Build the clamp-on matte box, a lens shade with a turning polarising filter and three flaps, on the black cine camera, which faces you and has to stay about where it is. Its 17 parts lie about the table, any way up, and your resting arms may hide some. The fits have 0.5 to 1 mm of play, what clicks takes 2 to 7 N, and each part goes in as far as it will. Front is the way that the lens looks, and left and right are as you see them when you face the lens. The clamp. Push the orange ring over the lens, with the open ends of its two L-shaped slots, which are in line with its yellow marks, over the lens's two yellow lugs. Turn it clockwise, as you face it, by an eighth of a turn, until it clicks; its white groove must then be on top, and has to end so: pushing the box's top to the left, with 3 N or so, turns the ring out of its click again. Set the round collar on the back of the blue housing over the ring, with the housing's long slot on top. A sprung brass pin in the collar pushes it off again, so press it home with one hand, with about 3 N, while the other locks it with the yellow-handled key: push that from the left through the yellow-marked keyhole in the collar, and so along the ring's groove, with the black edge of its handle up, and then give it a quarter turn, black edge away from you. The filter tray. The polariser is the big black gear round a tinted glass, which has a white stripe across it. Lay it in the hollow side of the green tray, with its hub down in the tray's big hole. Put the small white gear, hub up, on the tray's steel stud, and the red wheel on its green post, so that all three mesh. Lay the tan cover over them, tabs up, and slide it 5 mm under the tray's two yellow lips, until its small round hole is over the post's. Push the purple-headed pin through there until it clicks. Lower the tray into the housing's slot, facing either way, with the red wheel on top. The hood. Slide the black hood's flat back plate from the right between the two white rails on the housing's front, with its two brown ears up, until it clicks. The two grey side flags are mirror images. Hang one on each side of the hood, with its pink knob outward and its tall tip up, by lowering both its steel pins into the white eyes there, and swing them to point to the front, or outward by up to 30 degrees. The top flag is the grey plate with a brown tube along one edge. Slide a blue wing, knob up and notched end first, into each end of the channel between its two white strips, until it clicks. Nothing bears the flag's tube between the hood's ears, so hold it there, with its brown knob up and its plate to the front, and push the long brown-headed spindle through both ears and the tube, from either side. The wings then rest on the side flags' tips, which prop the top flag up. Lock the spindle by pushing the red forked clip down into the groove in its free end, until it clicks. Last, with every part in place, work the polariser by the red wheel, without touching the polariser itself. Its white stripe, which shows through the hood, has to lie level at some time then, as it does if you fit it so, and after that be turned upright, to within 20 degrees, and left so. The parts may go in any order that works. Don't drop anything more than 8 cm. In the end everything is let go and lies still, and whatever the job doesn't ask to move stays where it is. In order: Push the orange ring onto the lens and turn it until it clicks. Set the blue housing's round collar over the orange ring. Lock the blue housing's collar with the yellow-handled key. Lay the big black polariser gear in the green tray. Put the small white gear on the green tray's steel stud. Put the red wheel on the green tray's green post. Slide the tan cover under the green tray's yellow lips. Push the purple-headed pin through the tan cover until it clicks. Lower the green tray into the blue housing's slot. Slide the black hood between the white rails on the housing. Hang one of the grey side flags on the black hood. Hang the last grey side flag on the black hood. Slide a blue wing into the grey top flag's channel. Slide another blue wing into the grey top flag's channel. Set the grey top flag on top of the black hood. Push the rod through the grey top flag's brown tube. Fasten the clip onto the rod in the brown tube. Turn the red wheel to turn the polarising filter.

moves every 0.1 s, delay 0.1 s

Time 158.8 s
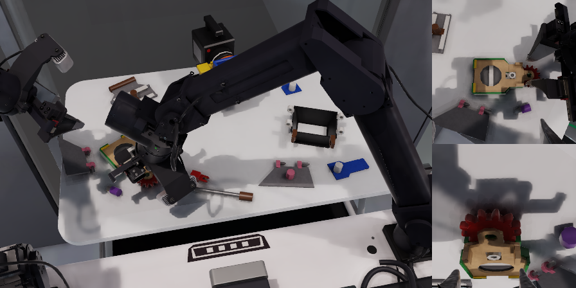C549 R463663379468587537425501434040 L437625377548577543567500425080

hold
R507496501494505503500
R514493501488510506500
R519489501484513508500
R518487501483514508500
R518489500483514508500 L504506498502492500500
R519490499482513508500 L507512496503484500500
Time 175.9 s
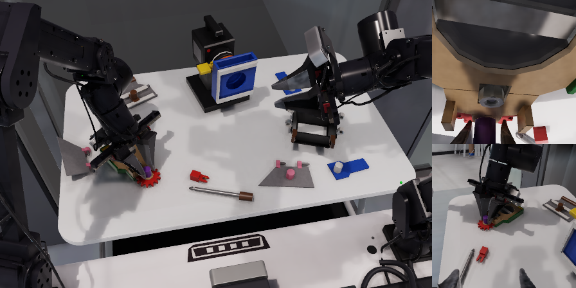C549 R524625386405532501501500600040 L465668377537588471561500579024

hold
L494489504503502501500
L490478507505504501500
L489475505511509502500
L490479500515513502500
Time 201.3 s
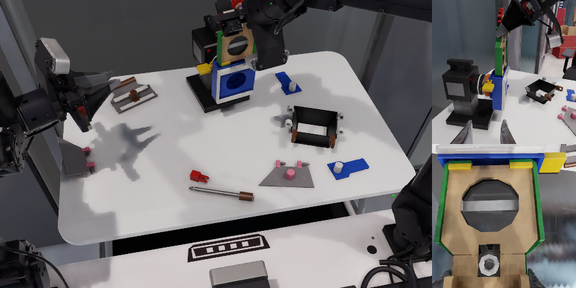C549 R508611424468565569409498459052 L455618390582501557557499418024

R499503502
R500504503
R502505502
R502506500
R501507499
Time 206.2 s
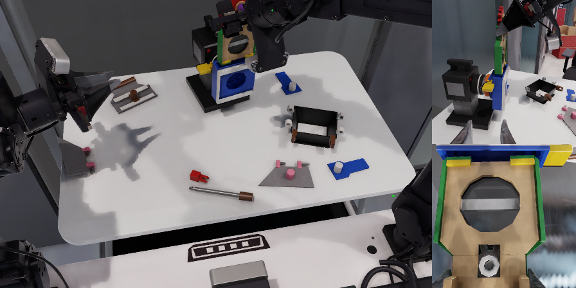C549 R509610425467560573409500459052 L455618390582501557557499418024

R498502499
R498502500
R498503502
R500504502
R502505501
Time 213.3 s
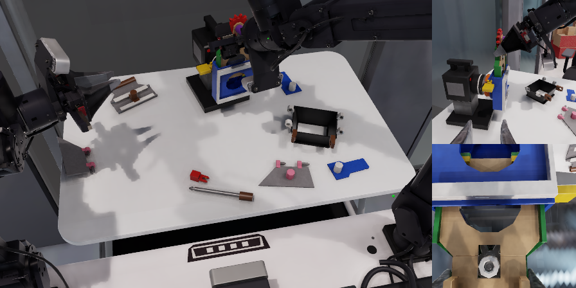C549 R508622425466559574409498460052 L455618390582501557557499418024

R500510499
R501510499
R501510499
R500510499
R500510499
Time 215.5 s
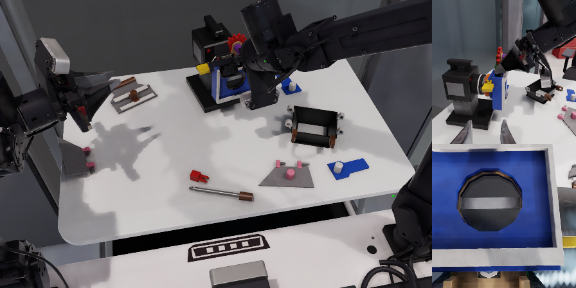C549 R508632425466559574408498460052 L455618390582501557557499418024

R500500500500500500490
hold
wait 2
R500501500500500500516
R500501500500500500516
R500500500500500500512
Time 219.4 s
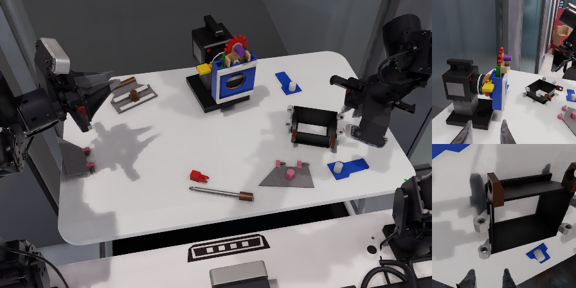C549 R566653404475589538407467516017 L455618390582501557557499418024

R499509500497501503500
R499509500497501503500
R499509500498501503500
R499509500498501503500
R499508500498501503500
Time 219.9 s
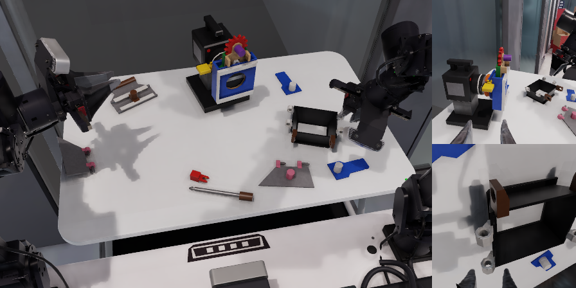C549 R566657405473589535408465518017 L455618390582501557557499418024

R498505499
R498502498
R498501498
R498501498
R498501498
R498501498
R499501498
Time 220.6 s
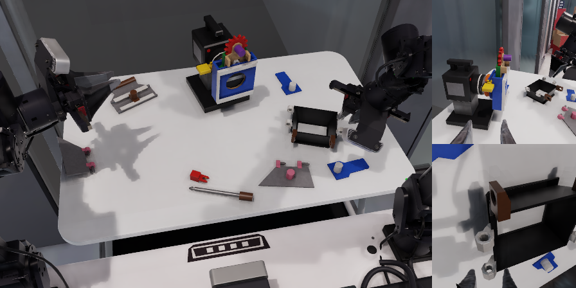C549 R566658405472589535409464519017 L455618390582501557557499418024

R499501498
R500501498
hold
hold
hold
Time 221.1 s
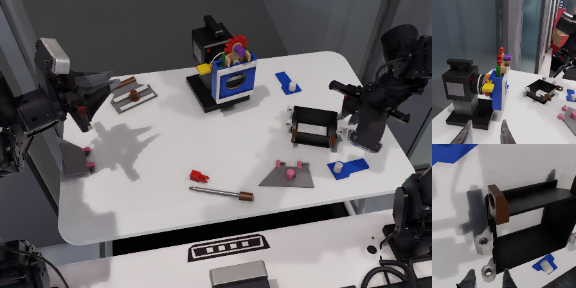C549 R566658405471589534409463519017 L455618390582501557557499418024

hold
R498508504
R496514506
R495513509500499500500
R497507509
R498505508
R498505507
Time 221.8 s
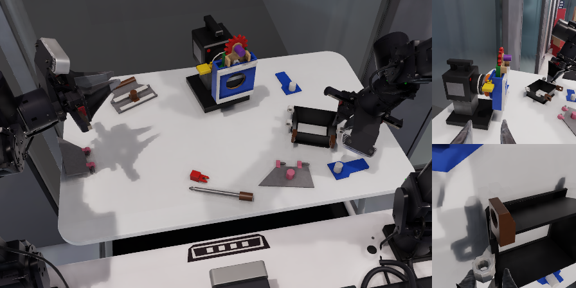C549 R564664406470590532409463519017 L455618390582501557557499418024

R498506506
R498506506
R499503505
R499503504
R499505504
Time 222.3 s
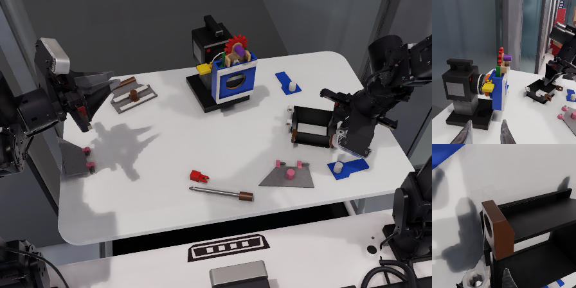C549 R563666408470590532409463519017 L455618390582501557557499418024

R499505504
R500501504502501499483
R501499503502501499483
R501499502501500499495
R501499502
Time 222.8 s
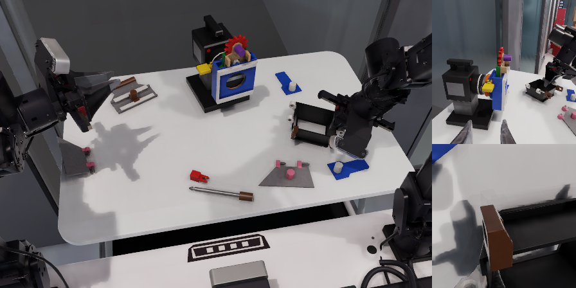C549 R562668408470590533409462519002 L455618390582501557557499418024

R501499502
R501499502
hold
hold
hold
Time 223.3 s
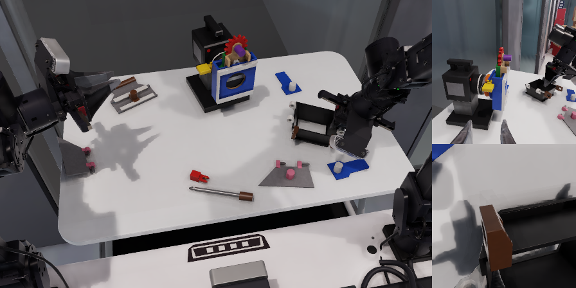C549 R563668409471590533409463519002 L455618390582501557557499418024

hold
hold
R499491500500503503498
R498482500499506507498
R495482501499511512498
R492487501497514516498
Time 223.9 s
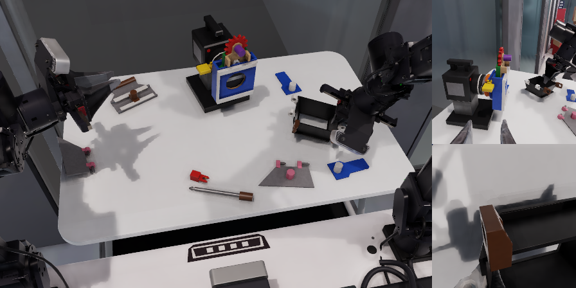C549 R563664409469588535411460523002 L455618390582501557557499418024

R489491501497515518498
R488491503498515519498
R487491505498515519498
R486490506498515519498
R486491505499515519498
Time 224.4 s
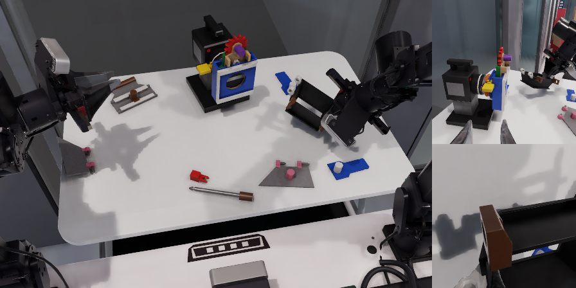C549 R559660410457581540431442543002 L455618390582501557557499418024

R486491505499515520498
R485491506499515520498
R485491507499515520498
R485491507499515519498
R485490507499515519498
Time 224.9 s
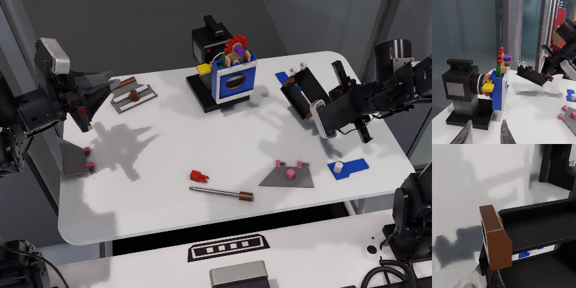C549 R553658412448569550462429559002 L455618390582501557557499418024

R486490508499515519498
R487491508499515519498
R488492508499516519498
R488492508499516519498
R488491509500516519498
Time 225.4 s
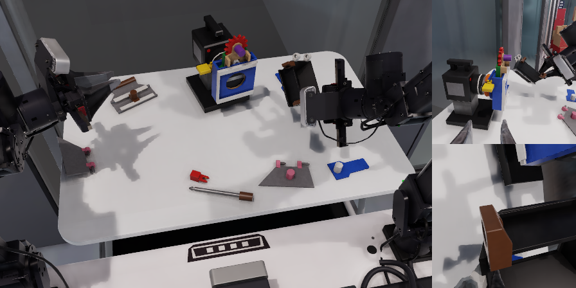C549 R547656414445557561496425566002 L455618390582501557557499418024

R489491509500516519498
R489490509500516519498
R489489509500516519498
R489489508500516519498
R490490508500516519498
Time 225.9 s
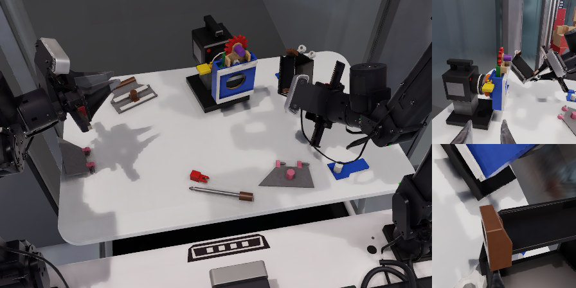C549 R541654417448545572531431565003 L455618390582501557557499418024

R490490508500517519498
R490489507500517519498
R490489507500517519498
R491490507500516520498
R491490507500517520498
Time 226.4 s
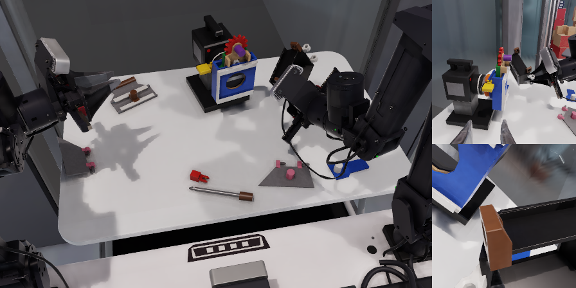C549 R535653419456535583562445556002 L455618390582501557557499418024

R491489506501517520498
R491490505501517519498
R492490505500517519498
R492491505500517520498
R492493504499517520498
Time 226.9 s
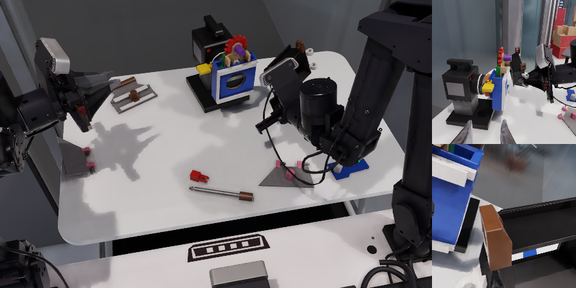C549 R529651421470527591585466539002 L455618390582501557557499418024

R493494502499516518498
R495495501500514515498
R497498500499512513498
R497498500499511512498
R497499499499510512498
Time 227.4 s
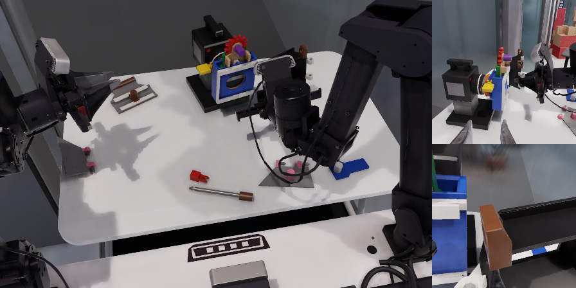C549 R525649421483524596597487520002 L455618390582501557557499418024

R497499498499510511498
R498499499500508509498
R501499500500505505498
R503499500500503502498
R502498500
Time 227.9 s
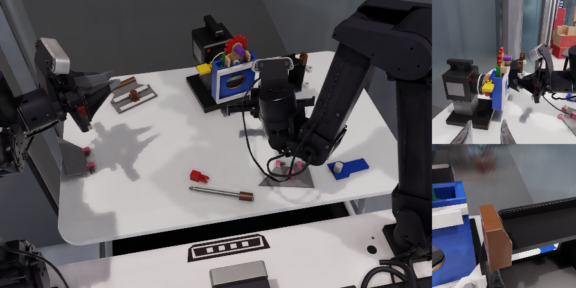C549 R523650421490524597599498511002 L455618390582501557557499418024

R502497500501502502498
R502496500502502502498
R501496501
R500498500
hold
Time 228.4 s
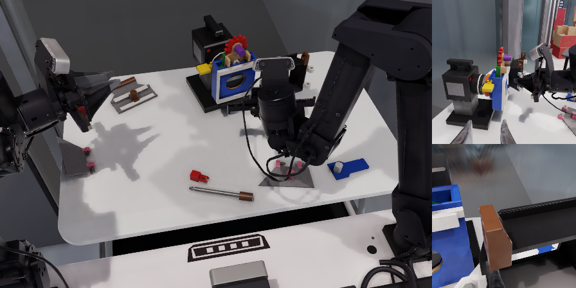C549 R523649421491523597600499509002 L455618390582501557557499418024

hold
hold
hold
R500501499500496502498
R500501497501493503498
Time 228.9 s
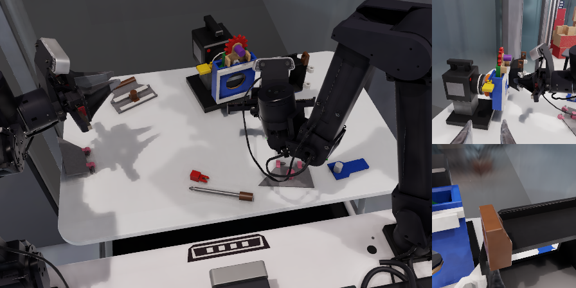C549 R523649421491523597600500509002 L455618390582501557557499418024

R496500497501494503498
R493498498501497501498
R495499499
R497500499
hold
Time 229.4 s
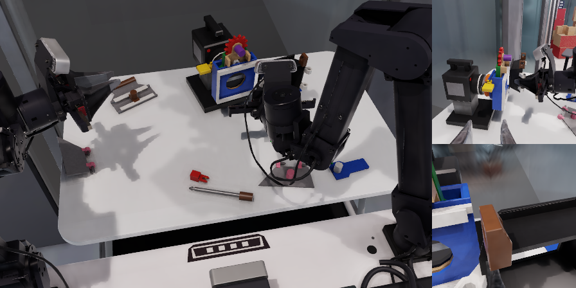C549 R522649420485521597599503515002 L455618390582501557557499418024

hold
R499501500
R498501500498500499498
R497501500
R497500499
R497500498
R497499499
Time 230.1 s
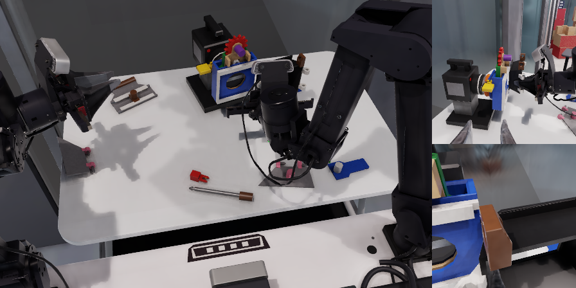C549 R521649419485523596599501515002 L455618390582501557557499418024

R497498501
R497498502
R496498502
R497498502
R497501501
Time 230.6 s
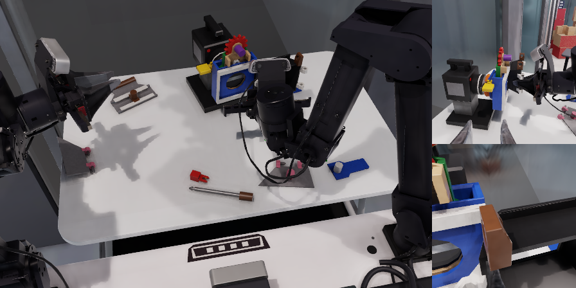C549 R520649420486523596599501514002 L455618390582501557557499418024

R496503500
R495502499
R494502498
R494501498
R493499497
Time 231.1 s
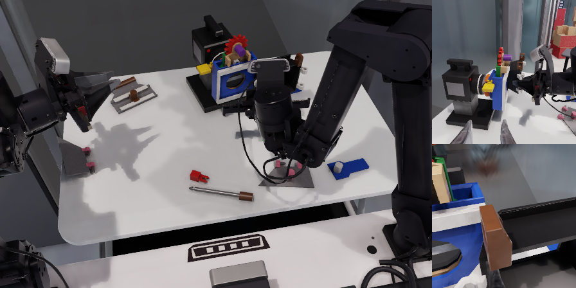C549 R520649420488522597599501512002 L455618390582501557557499418024

R492500496
R491500496
R489500496499497501498
R490501496499497501498
R494501497
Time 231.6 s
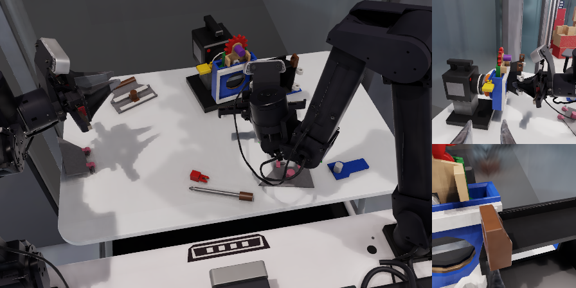C549 R517649419486522596599501514002 L455618390582501557557499418024

R494501497
R492501497
R493501497
R494502498
R494502497
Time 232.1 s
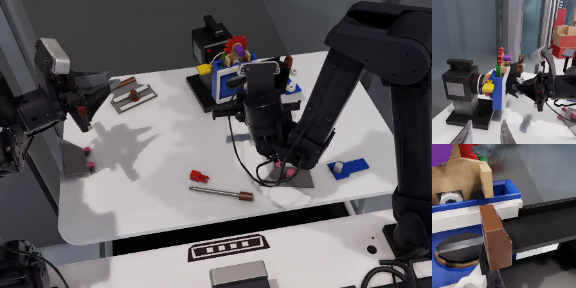C549 R514648417485522596599502515002 L455618390582501557557499418024

R493501497
R493501497
R493502497
R493501497
R493501497
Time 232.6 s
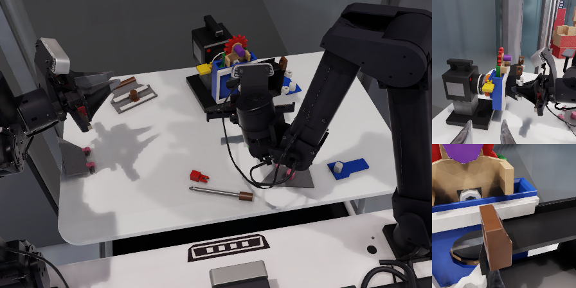C549 R511648416485522596599502515002 L455618390582501557557499418024

R493501497
R493502497
R493502497
R493501497
R493501497
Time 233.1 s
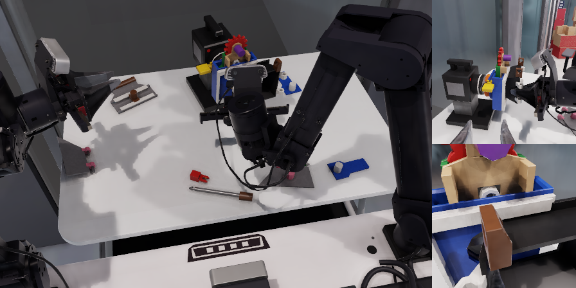C549 R508648415485522596599502515002 L455618390582501557557499418024

R493502497
R493502497
R493501497
R493501497
R492502497
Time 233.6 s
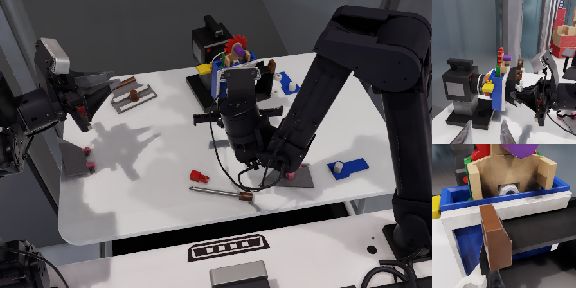C549 R505648413485522596599502515002 L455618390582501557557499418024

R493502497
R493502497499498500498
R494501498
R493502498499497500498
R491502497499496501498
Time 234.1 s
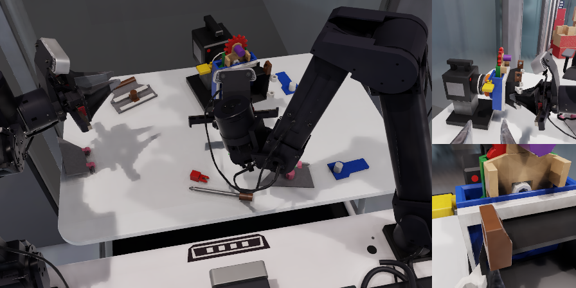C549 R504648412485522596599502515002 L455618390582501557557499418024

R490501496499496501498
R490501496499497501498
R489501496499497501498
R488501495499496501498
R487501494498495501498
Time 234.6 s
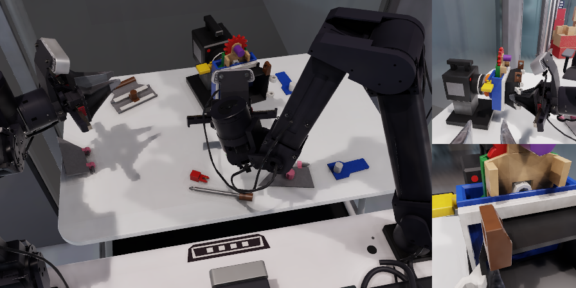C549 R503648412487522597599502513002 L455618390582501557557499418024

R486501494498495501498
R486501494498494501498
R486501494499494501498
R486501494499493501498
R486501494499493501498
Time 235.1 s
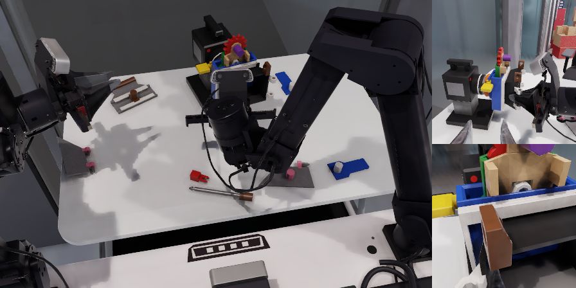C549 R503648412489522597599501511002 L455618390582501557557499418024

R486501494498493501498
R486501494498493501498
R487502494498493501498
R487502494498493501498
R487501494498493501498
R486501494498493501498
R485501493498493501498
R484501493498493501498
R484501493499493501498
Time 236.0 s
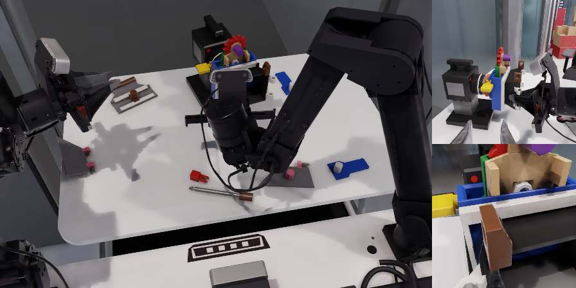C549 R502648412488522597599502512003 L455618390582501557557499418024

R490501496499496501498
R490501496499496501498
R489501495499496501498
R488501495499495501498
R489501495499495501498
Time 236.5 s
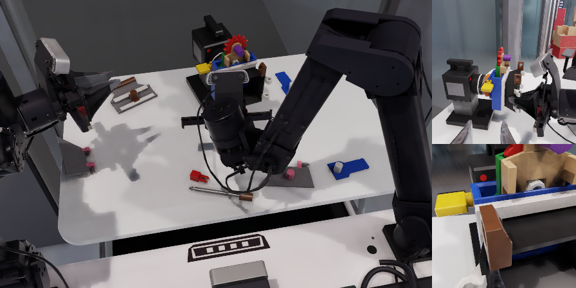C549 R501648411487522597599502513002 L455618390582501557557499418024

R489501495499495501498
R489501495499495501498
R489501495499495501498
R489501495498495501498
R489501495498495501498
R489501495499494501498
R489501495499494501498
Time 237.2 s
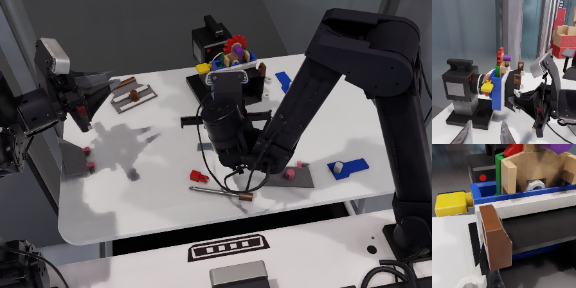C549 R501648411488522597599501512002 L455618390582501557557499418024

R489501495499494501498
R497501499499496501498 L493507499492496500500
R505501502499498500498 L486514498485493500500
R504501501499498500514 L481520497480491499491
R503501501499499500509 L481522496478491499491
R507497489499498499505 L482520496479491499495
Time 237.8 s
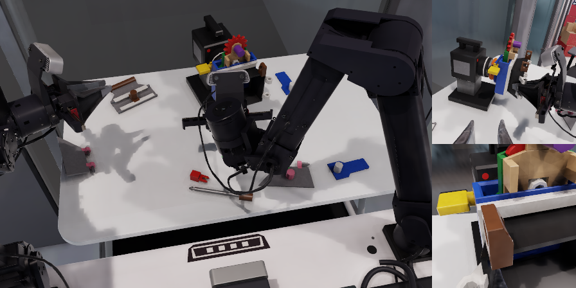C549 R500649411484523596599502516008 L450623389577511563564484425018

R513491477499496498500 L482521496479492499500
R519486478498490497500 L481521495478493499500
R525484484497486496500 L481521495478493499500
R529483489497484495500 L482521493478494498500
R529484491497482494500 L483522493478495497500
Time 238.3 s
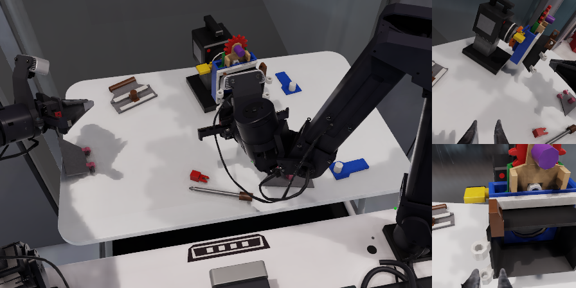C549 R505642401465527590593502535011 L441632387569532565572459444016

R529485492496482493500 L483521493478496496500
R528487491496481492500 L483521492479497495500
R529490490496481491500 L483521492479497494500
R529492489495481491500 L484521491479498494500
R529492489494481491500 L484520491479499493500
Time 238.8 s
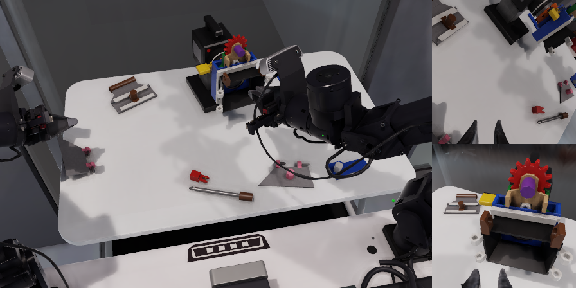C549 R517631395439532573577500564011 L432641385567548556572438467016

R529492489494480491500 L485519491479499492500
R528490489494479492500 L485519491479500490500
R527490487494479492500 L486519491480500489500
R517497490496487495500 L486519490481501488500
R507503494498495497500 L488517490482501487500
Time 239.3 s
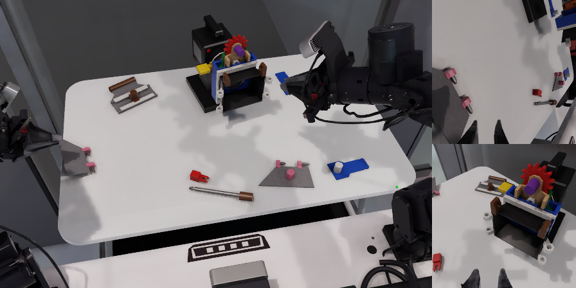C549 R529623391423542548553499585011 L423652383574555540562422492016

R504505500 L494509492488501491500
R505503503499502498500 L496507492490501491500
R505503503499502498500 L495508495490501490500
R505503503499503499500 L494510494490501490500
R503501503 L498504494493501493500
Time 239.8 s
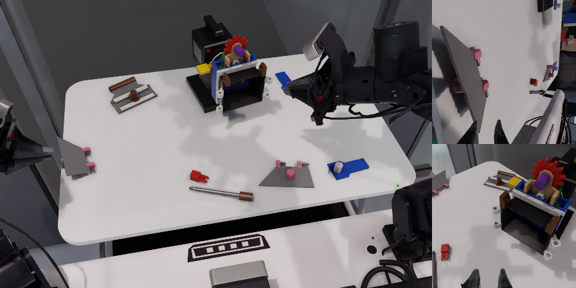C549 R530624390422544544549499587011 L418659381581550529551414507016

R503501503 L500503495494502493500
R502501502 L501503496494502493500
L502504496493502492500
L502503496493502493500
L502503496494502493500
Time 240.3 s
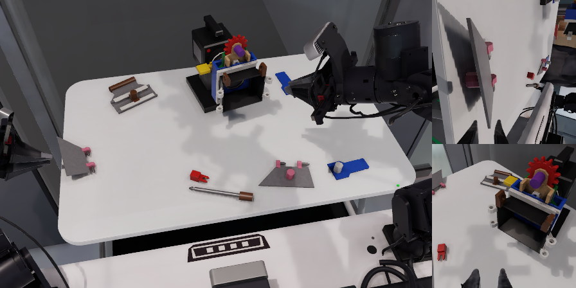C549 R531624390423544546551499586011 L417662380586545523543411513016

L502502496494502493500
L502500496496501495500
L503497496497500496500
L502496497498500497500
L502496497498500497500
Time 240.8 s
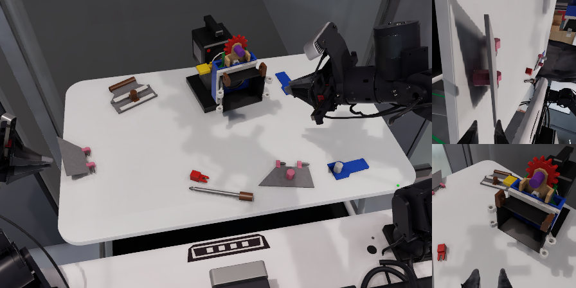C549 R531624390423545546551499586011 L417664379589542519539409516016

L502496498
L502496497
L502497498
L501498499
hold
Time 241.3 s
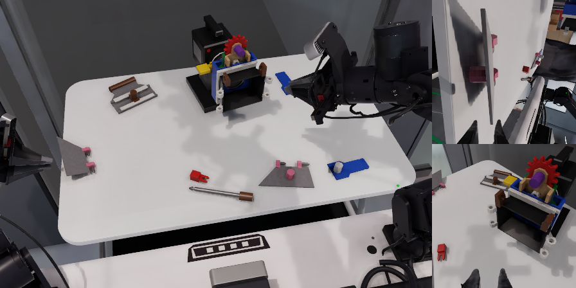C549 R531624390423545546551499586011 L417663379590541518538409517016

hold
hold
hold
L505495502
L510491503
L513488504
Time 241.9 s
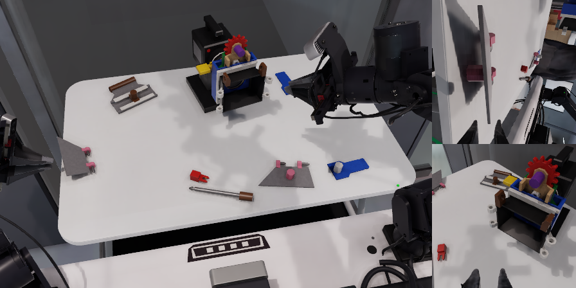C549 R531624390423545546551499586011 L418663379590540518537409518016

L513487505
L511494504
L509499504
L507503504
L506502504
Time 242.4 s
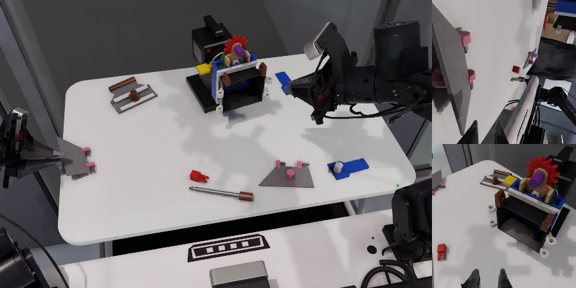C549 R531624390423545546551499586011 L424660380590539517536409518016

L504501503
L504501503
L505501504
L504501504
L502500503502500500485
